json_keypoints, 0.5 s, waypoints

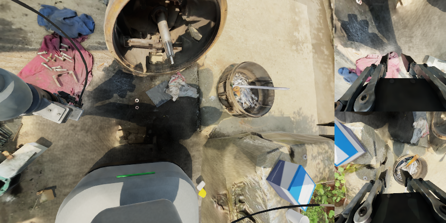R 240 -606 490, -1 3 -100, 97 25 0, 36. L 328 250 188, 1 1 -100, -91 42 0, 35. Camera 284 1 759, 5 -24 -97, 0 -97 24
{"right": {"points": [240.7, -609.5, 610.1, 212.9, -612.9, 490.1, 267.1, -598.7, 490.2]}, "left": {"points": [327.3, 249.5, 307.6, 302.9, 261.9, 187.5, 353.0, 238.4, 187.6]}}

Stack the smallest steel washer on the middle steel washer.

{"right": {"points": [287.2, -555.5, 427.2, 247.5, -540.2, 311.5, 302.3, -528.4, 307.9]}, "left": {"points": [327.1, 249.4, 307.4, 302.4, 262.0, 187.4, 353.2, 238.2, 187.5]}}
